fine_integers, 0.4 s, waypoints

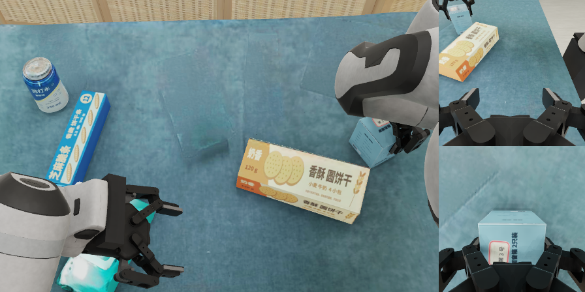R 523 -379 59, -1 0 -100, -90 -44 0, 68. L 317 6 127, 0 -79 -62, -100 0 0, 85. Camera 98 -46 845, 47 -3 -88, -6 -100 0
52262,-37864,5898,26616,-16640,-73,6815,31741,610,12651,16805,-16794,8126,8459

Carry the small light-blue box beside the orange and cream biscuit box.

52189,-37885,13747,26621,-16647,-91,6800,31742,600,12675,16803,-16787,8127,8500
